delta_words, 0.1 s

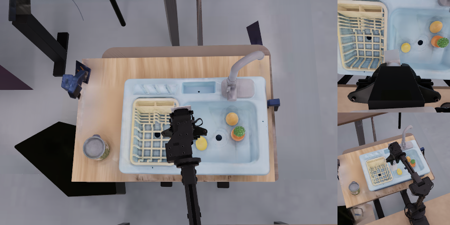R -35 769 133, -1 100 0, 100 1 3, 24. Camera 959, -9 97 24, 100 9 0

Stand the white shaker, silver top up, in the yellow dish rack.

R left 38 down 5 away 5 tipnear 1 ccw 4 tipright 1 close 24
